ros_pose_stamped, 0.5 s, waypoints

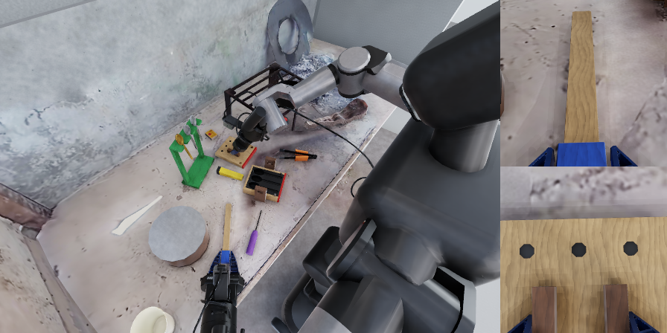R 550 -22 30, 49 11 -87, 22 -98 0, 52. L 277 308 10, 63 -70 -34, -74 -67 0, 32. Camera 106 382 750, 38 -43 -82, -74 -67 0
right_pose: {position: {x: 0.5498, y: -0.0217, z: 0.0304}, orientation: {x: -0.960, y: -0.106, z: -0.257, w: 0.028}}
right_gripper: {position: 0.0519}
left_pose: {position: {x: 0.2771, y: 0.3084, z: 0.0098}, orientation: {x: 0.748, y: -0.332, z: 0.525, w: 0.232}}
left_gripper: {position: 0.0321}

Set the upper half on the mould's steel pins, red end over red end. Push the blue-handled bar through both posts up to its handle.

right_pose: {position: {x: 0.5498, y: -0.0217, z: 0.0524}, orientation: {x: -0.960, y: -0.106, z: -0.257, w: 0.028}}
right_gripper: {position: 0.0103}
left_pose: {position: {x: 0.2771, y: 0.3084, z: 0.0218}, orientation: {x: 0.748, y: -0.334, z: 0.525, w: 0.231}}
left_gripper: {position: 0.0005}
